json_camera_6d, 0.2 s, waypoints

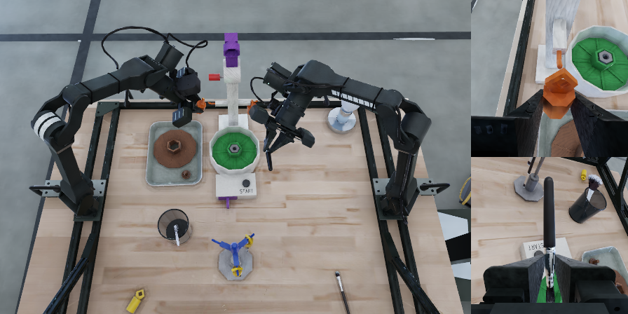R 90 -21 915, -47 81 36, -88 -39 -28, 12. L -111 -157 1046, 64 30 71, 4 91 -42, 28. Camera 1020, -1 -42 -91
{"right": {"position": [0.090, -0.021, 0.915], "rotation": [0.084, 0.443, -0.893, -0.878, -0.390, -0.276], "gripper": 0.012}, "left": {"position": [-0.111, -0.157, 1.046], "rotation": [0.766, -0.301, -0.568, 0.043, 0.906, -0.422], "gripper": 0.028}}

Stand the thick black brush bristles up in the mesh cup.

{"right": {"position": [0.090, -0.021, 0.915], "rotation": [0.082, 0.443, -0.893, -0.879, -0.390, -0.274], "gripper": 0.000}, "left": {"position": [-0.108, -0.157, 1.048], "rotation": [0.768, -0.296, -0.568, 0.039, 0.906, -0.421], "gripper": 0.000}}
